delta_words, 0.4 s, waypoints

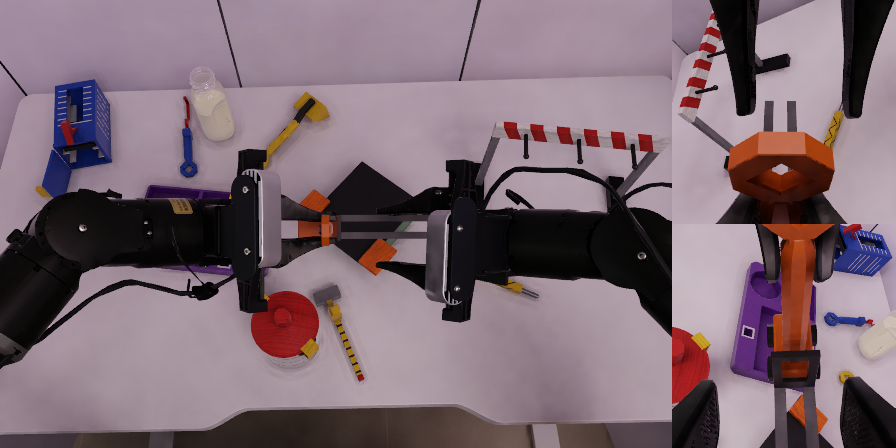R 39 520 239, -81 51 29, 5 -43 90, 45. L -31 507 243, 82 51 25, -1 46 -89, 14. Camera 850, -3 90 44, 100 3 0

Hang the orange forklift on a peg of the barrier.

R left 8 up 3 away 4 tipaway 1 ccw 1 tipleft 1 close 1 L right 5 near 3 tipnear 1 cw 2 close 14
